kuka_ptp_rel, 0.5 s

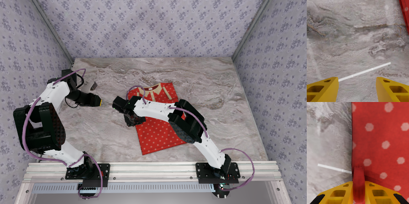R joints 60 132 104 -54 7 45, 252 93 22, 16 4 -99, 25 -97 0, 11. L joints 11 95 67 -54 23 19, 324 304 102, 19 -35 -92, -20 -93 31, 42. Camera -104 -5 844, 51 0 -86, -1 -100 0

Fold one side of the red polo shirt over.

R: PTP_REL {A1 -0.39, A2 -3.02, A3 2.27, A4 -3.15, A5 -1.84, A6 0.03}
R: GRIP(0.0)
L: GRIP(42.2)
